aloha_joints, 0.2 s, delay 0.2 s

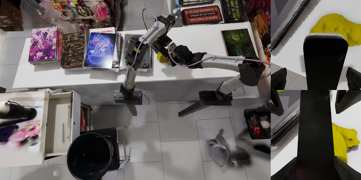R joints 58 89 52 -9 13 13, 251 20 135, 55 45 -71, 64 -77 1, 41. L joints -35 114 101 -76 5 -76, 304 77 145, -4 -8 -100, 65 -76 3, 76. Camera -250 195 1048, 27 6 -96, 2 -100 -5
[-0.617, 1.990, 1.763, -1.329, 0.088, -1.318, 0.85, 1.011, 1.558, 0.911, -0.160, 0.230, 0.224, 0.46]

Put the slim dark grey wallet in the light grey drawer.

[-0.622, 2.029, 1.757, -1.309, 0.086, -1.323, 0.86, 1.012, 1.558, 0.911, -0.160, 0.232, 0.224, 0.34]
